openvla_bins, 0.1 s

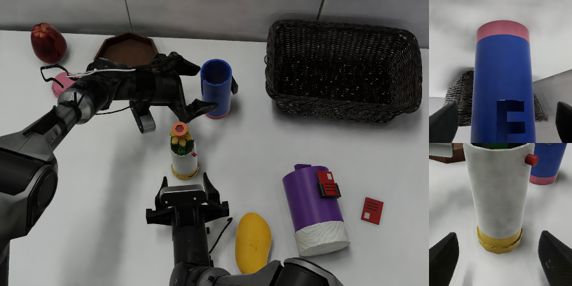R -53 72 959, -10 -68 73, 99 -10 4, 68. L -25 -103 994, 73 -4 68, -39 -84 37, 79. Camera 951, 0 -41 -91

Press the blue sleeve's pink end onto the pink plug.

128 128 128 128 128 128 179 131 128 130 128 128 128 203
